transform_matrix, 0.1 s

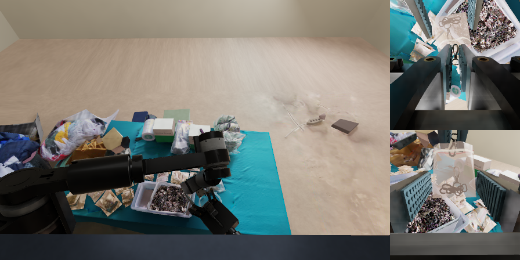R 424 3 174, 77 61 -21, 64 -75 15, 52. L 435 21 221, 36 22 -91, -55 83 -2, 7. Base. Camera 109 -2 908, 66 0 -75, 0 -100 1
right matrix: 0.067 0.639 0.766 0.424 0.254 -0.753 0.606 0.003 0.965 0.154 -0.213 0.174; gripper: 0.052
left matrix: -0.751 -0.551 0.364 0.435 -0.506 0.835 0.218 0.021 -0.424 -0.020 -0.905 0.221; gripper: 0.007
base: 0.000 0.000 0.000

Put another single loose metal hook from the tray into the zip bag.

right matrix: 0.068 0.640 0.765 0.423 0.255 -0.753 0.607 0.003 0.965 0.154 -0.214 0.173; gripper: 0.048
left matrix: -0.750 -0.552 0.364 0.433 -0.506 0.834 0.221 0.021 -0.425 -0.019 -0.905 0.218; gripper: 0.004
